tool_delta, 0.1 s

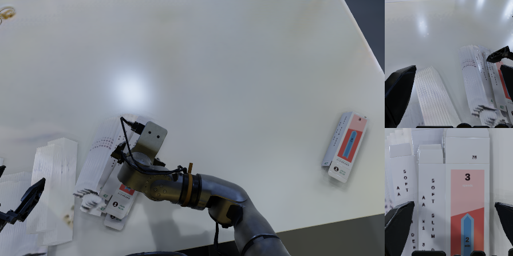R -130 617 206, -15 86 49, 86 36 -37, 82. L -316 469 111, 28 30 91, 96 -5 -28, 82. Camera 653, 0 91 41, 100 0 0

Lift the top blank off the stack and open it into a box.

R499499504500500500500 L500500500
